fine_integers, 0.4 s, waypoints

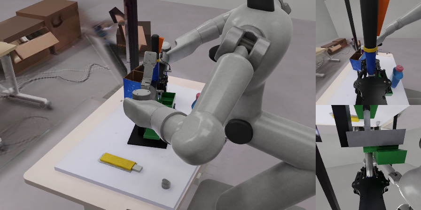R 352 44 250, -26 96 -13, -97 -26 0, 39. L 351 45 279, 26 -95 -18, -96 -27 0, 29. Camera -165 1132 935, 35 -76 -54, -91 -42 0
35161,4353,25000,-15133,11586,13228,3918,35090,4474,27854,15558,-11841,12981,2879

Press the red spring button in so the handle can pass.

35144,4354,24990,-15131,11596,13207,2873,35101,4483,27863,15567,-11844,12982,0
